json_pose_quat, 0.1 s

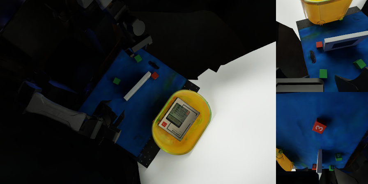R 418 -79 114, 1 37 -93, -100 5 0, 74. L 349 195 100, 64 -24 -73, -35 -94 0, 69. Camera 517 -55 1066, -6 9 -99, 83 56 0
{"right": {"position": [0.418, -0.079, 0.114], "rotation": [0.136, -0.676, 0.712, 0.132], "gripper": 0.074}, "left": {"position": [0.349, 0.195, 0.100], "rotation": [0.068, 0.915, -0.165, 0.362], "gripper": 0.069}}

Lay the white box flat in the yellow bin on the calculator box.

{"right": {"rotation": [0.137, -0.677, 0.711, 0.132]}, "left": {"position": [0.333, 0.197, 0.082], "rotation": [0.064, 0.929, -0.181, 0.317], "gripper": 0.070}}
